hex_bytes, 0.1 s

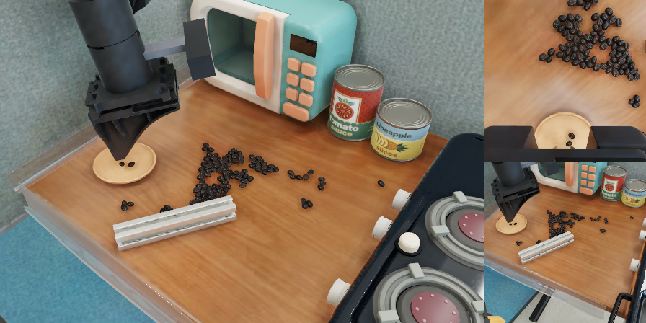R -158 361 454, 16 99 3, 14 0 -99, 15. Camera 393, 0 65 76, 100 1 0

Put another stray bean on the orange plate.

80B8077E6800800800CE0
